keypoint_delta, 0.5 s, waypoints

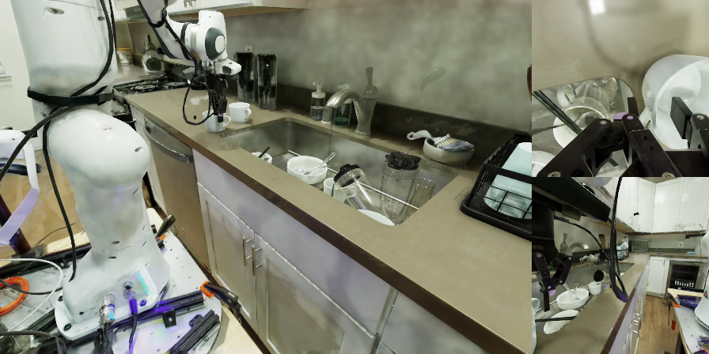R -185 289 978, -5 99 10, -49 -11 87, 37. Camera 352, 0 49 87, 100 1 0

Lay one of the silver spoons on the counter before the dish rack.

R521440496506500488496499508
